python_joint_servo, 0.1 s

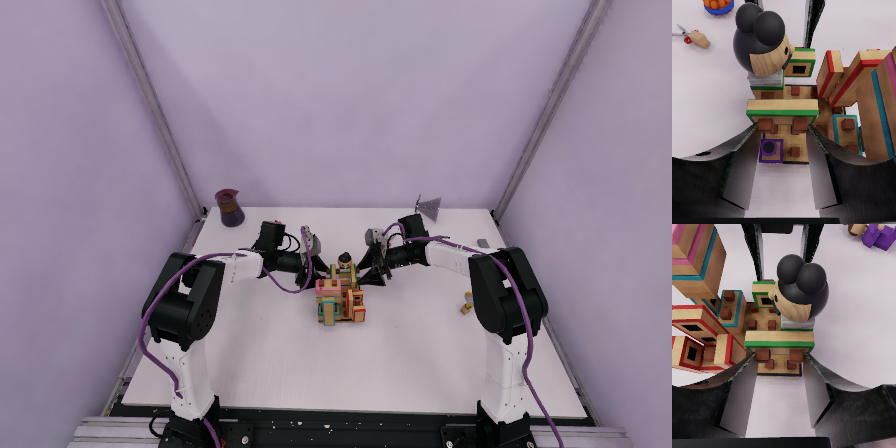R joints 16 117 78 -16 -66 -53, 385 -39 102, -5 95 -31, 100 6 0, 45. L joints -16 111 66 0 64 41, 381 57 99, 5 -96 -29, -100 -6 1, 45. Camera -126 16 825, 70 2 -71, 2 -100 -1
right.servo_j([0.287, 2.037, 1.362, -0.280, -1.151, -0.933])
right.gripper.move(0.045)
left.servo_j([-0.273, 1.930, 1.155, 0.008, 1.117, 0.718])
left.gripper.move(0.045)

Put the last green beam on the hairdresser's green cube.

right.servo_j([0.289, 2.034, 1.359, -0.271, -1.149, -0.928])
right.gripper.move(0.000)
left.servo_j([-0.284, 1.912, 1.134, 0.042, 1.093, 0.699])
left.gripper.move(0.000)
